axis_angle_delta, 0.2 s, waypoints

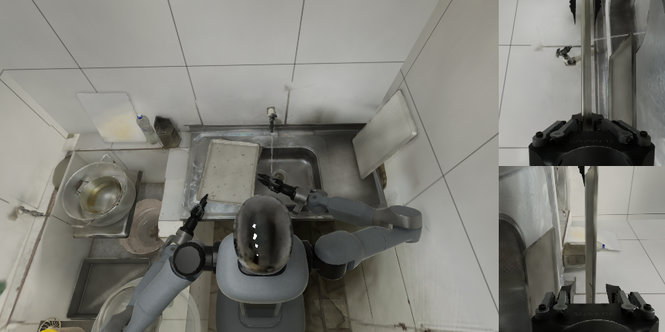R 421 -5 115, 46 89 -1, 1 0 100, 46. L 325 240 118, 91 -42 0, -1 0 -100, 13. Camera -172 15 1266, 50 2 -87, 0 -100 -2

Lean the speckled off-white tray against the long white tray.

right position: 1.2 2.2 0.3; rotation: 0.27 -0.94 0.20 0.4; gripper: 4.6
left position: 0.0 0.1 0.1; rotation: -0.47 -0.47 -0.75 0.1; gripper: 0.0
